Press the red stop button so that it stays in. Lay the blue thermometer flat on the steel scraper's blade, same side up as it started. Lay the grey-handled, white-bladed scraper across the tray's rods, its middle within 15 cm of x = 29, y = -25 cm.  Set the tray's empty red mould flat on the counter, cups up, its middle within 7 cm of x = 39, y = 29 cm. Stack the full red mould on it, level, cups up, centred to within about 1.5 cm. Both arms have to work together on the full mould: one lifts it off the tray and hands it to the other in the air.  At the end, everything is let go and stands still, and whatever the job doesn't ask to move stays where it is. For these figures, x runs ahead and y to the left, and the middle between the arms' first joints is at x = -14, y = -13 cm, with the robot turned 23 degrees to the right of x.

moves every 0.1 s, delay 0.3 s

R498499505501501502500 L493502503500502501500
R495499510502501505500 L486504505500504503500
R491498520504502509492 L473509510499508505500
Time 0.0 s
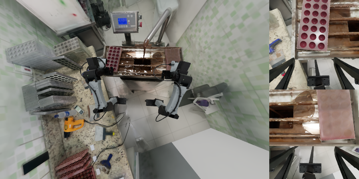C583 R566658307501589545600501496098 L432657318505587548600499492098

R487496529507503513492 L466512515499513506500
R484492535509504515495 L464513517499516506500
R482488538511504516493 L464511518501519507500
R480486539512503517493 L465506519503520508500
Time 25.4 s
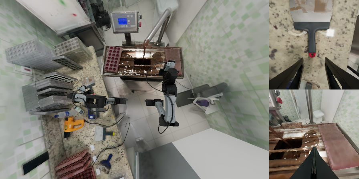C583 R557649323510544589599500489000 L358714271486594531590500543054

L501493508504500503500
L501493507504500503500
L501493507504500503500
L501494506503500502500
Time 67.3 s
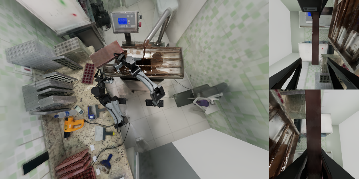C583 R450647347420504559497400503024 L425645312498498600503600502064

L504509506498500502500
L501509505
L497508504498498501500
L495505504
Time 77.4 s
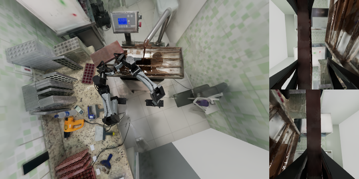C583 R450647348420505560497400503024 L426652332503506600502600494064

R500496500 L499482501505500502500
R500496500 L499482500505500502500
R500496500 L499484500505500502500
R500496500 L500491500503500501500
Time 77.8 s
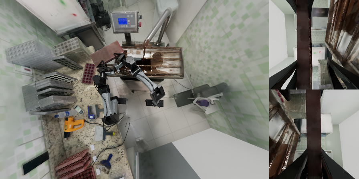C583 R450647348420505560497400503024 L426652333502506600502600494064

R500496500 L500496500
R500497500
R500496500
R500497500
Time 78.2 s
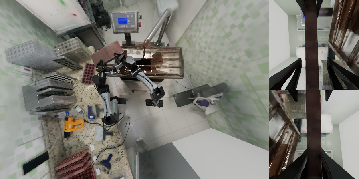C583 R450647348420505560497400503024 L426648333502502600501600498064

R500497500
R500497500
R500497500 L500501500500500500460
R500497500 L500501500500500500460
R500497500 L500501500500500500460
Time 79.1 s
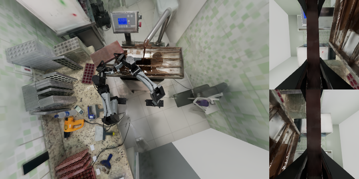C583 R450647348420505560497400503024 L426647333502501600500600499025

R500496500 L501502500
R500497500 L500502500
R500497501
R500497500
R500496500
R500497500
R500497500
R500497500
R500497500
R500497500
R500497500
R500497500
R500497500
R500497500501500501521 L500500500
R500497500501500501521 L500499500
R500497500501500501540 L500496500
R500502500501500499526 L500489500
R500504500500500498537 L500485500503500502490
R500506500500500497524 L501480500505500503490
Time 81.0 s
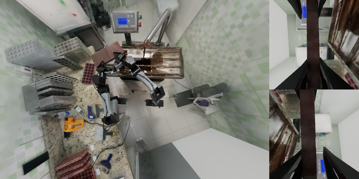C583 R450646348420502560499400502054 L426649333502504600502600496025

R500510500499500497512 L501478500507500503490
R500511500498500496500 L500474499509500504490
R500512500498500496500 L500474499509500504490
R500511500498500497500 L500474499509500504490
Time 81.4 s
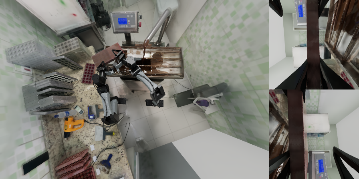C583 R450644348420500560501400500092 L426651333502509600504599491025

R500511500497501497500 L500474499509500504490
R500511501497501497500 L500474499509500504490
R501511501497501497500 L500475499509500504490
R501511501497500498500 L500476499509500503490
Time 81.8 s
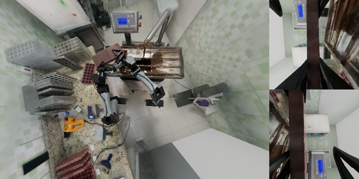C583 R450644347420500559500400499092 L425651333502510600504599490025

R500512501496500498500 L500478499509500503490
R499513501496500498500 L500480499508500502490
R499514501496500498500 L501481499508500502490
R499514502496500498500 L500482499507500501490
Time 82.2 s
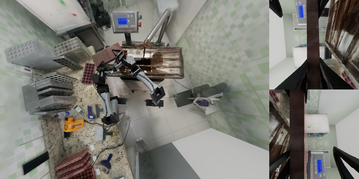C583 R450643347420499559500400498092 L426650333502509600502600491025

R499515502496500497500 L500484499507500501490
R499515502496500497500 L500486499506500500490
R498516502496500497500 L501487499505500500490
R498516502496500497500 L501489499504500500490
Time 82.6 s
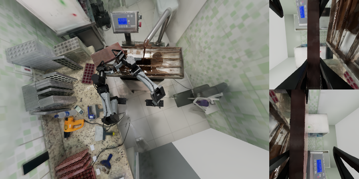C583 R450642347420498559500400498092 L426649333502507600500600493024

R498515502496500497500 L500492499503500499490
R499514502496500498500 L500494499
R499512502497500498500 L501495499
R498511502 L501497499
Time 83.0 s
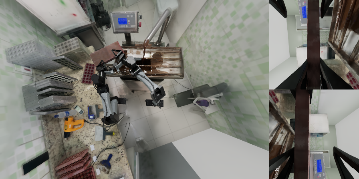C583 R450643347420500559499400499092 L426646333502503600499600497024

R498509502 L500498499
R498508502 L500498499
R499508502 L501498499
R499507502 L501498499
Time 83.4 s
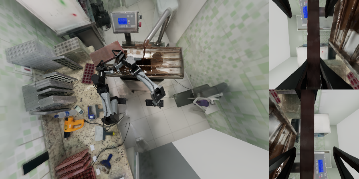C583 R450644347420501559499400500092 L426646333502502600500600498024

R498507502
R498505501
R499503501
L500503500
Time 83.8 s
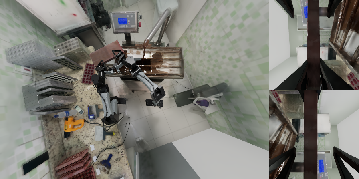C583 R450645347420502559498400501092 L426645333502502600501600498024

R500498500 L500503500
L500503500
L500503501
L500502500
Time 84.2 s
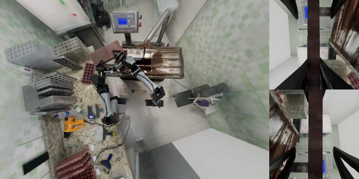C583 R450646347420503559497400502092 L426645333502501600501600499024

R500498500 L500502500
R500498500 L499503500
R500498500 L500502500
R501498500 L500502501
L500502501
L500502500
R505498496 L500502500
R511498492 L500502500
R523497483 L494504499499498500490
R534488474 L489505498499497499490
R537474473505500504500 L487506498499496499490
R535465472506499505500 L474510496498493498490
R532467473506499505500 L464514494498490497490
R530474473504498503500 L460517493497489497490
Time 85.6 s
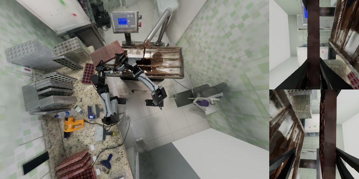C583 R456653343421509560494400507092 L425645333502502600501600498024

R526471477503498502500 L459521493497489496490
R521466480503498502500 L460526495496490495490
R519466481 L459529496496491495490
R513475485 L471525499497494496490
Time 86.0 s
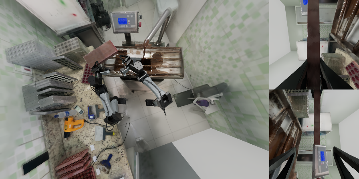C583 R466647337421504561497400503092 L413645330489502599502600498024

R511477488 L472524498498495496490
R509476490 L470522497499494496490
R510472490 L463523495499492496490
R509471490 L471521497499494497490
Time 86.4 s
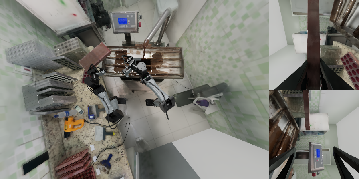C583 R470640333420503560498400502092 L400651328477507597506600495024

R507474490 L470524497498494497490
R505479491 L469526497498494496490
R504483492 L462528495498492496490
R504483492 L471525496499494497490
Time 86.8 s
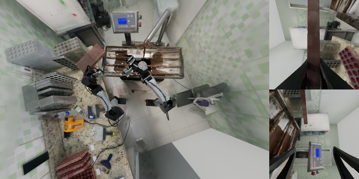C583 R472638332420504560497400503092 L390655326469508595509599494024

R504483493 L473526496499494497490
R503486495 L472527496499494497490
R502494498 L465530495499493497490
L473526495499494497490
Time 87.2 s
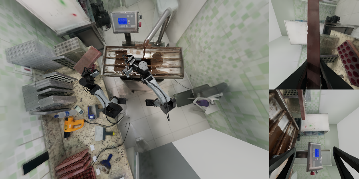C583 R472635331420504560497400502092 L380660325461512591513599493024

R500505502 L473527495499494497490
R499504502 L473526495499494497490
R499504501 L466529494499493497490
R499503501 L473525494499494497490
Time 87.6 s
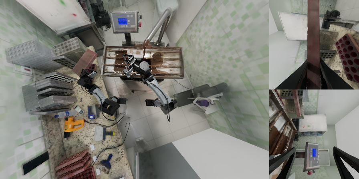C583 R473632330419501559499400500092 L370667323455515588516598492024

R499503501 L474526494499493498490
R499503501 L474524495500492499490
R499503501 L472525495501491500490
R499503501 L476535493500487499490
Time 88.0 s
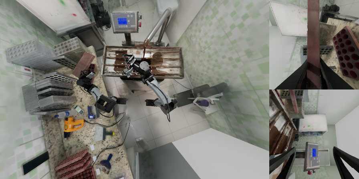C583 R473632330420501559499400500092 L360676322448520583522597490024

R499503501 L483541492500484499490
R499503501 L491538492500485500490
R499503501 L499540493500485500490
R500503501 L505537495500486501490
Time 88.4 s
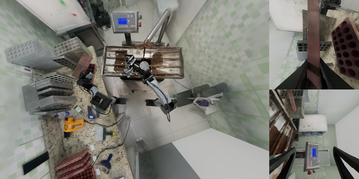C583 R473632330420501559499400500092 L353683321441522578524597491024

R500503501 L506531495501486502490
R500503501 L505525493502487502490
R499503501 L502518491503488503490
R499503501 L502513491503490503490
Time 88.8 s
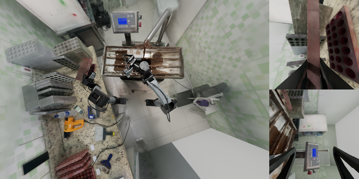C583 R473632330420501559499400500092 L353696320432526569527596491024

R499503501 L502510492503491503490
R500502501 L503509493503493503490
L504510494502494502490
L505512494502495501490
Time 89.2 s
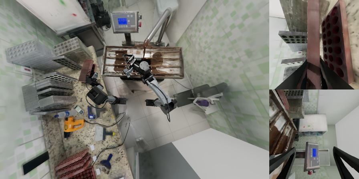C583 R473632330420502559498400501092 L354703320426526562527596492024

L505513493501495501490
L506513493501495501490
L505511493501496501490
L505508493501497501490
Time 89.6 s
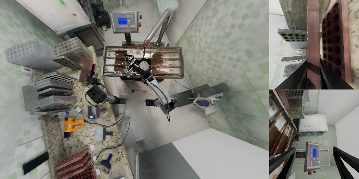C583 R473632330420502559498400501092 L354705320422524558526596495024

L504505493
L504504494
L504505494
L505506494
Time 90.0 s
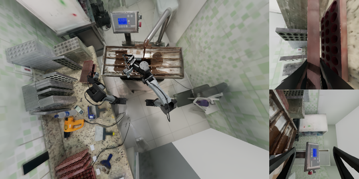C583 R473633330420502559498400501092 L355707319421524557526597495024

L504506495
L502504497
hold
L500498500
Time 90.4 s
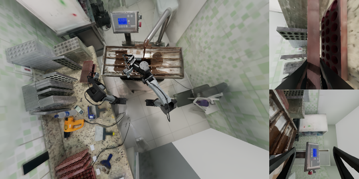C583 R473633330420502559498400501092 L355707318420523556525597496024

L500498500
hold
hold
hold
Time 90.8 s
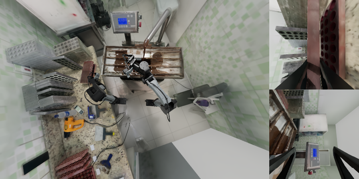C583 R473633330420502559498400501092 L356708318420523556525597496024

hold
L500503500
L500505500
L500512500
L500517500501500500490
L500520500
L500520500
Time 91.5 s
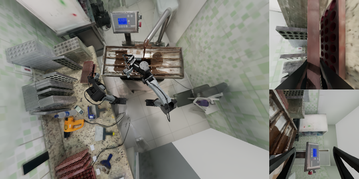C583 R473633330420502559498400501092 L356709318420523556525597496024

L500511500503500502490
L500507500502501503490
L500504500501501502514
L500502500500501501509
